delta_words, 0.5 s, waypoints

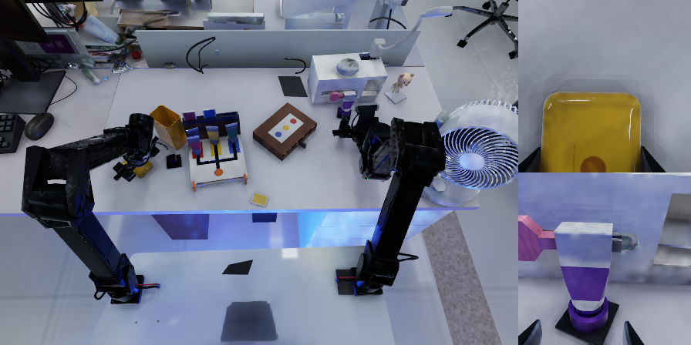R 311 781 640, -13 22 97, 99 1 13, 51. L -371 816 474, -38 89 27, 56 -1 83, 58. Camera 832, 1 88 48, 100 -1 0

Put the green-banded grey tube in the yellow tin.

R left 1 tipaway 0 close 17 L down 3 near 2 tipaway 0 open 22
